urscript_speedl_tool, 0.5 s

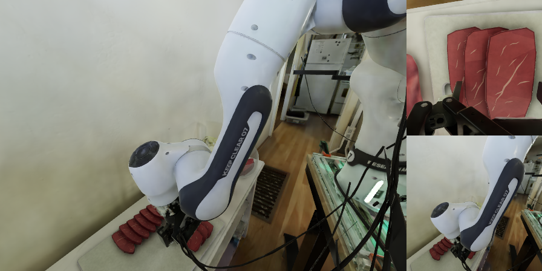R -49 492 361, 20 95 23, -60 30 -74, 88. Camera 523, 0 41 91, 100 -1 0

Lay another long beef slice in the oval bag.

speedl(in_tool([0.000, 0.000, 0.000, 0.00, -0.01, -0.01]), a=5)
rq_move(0)
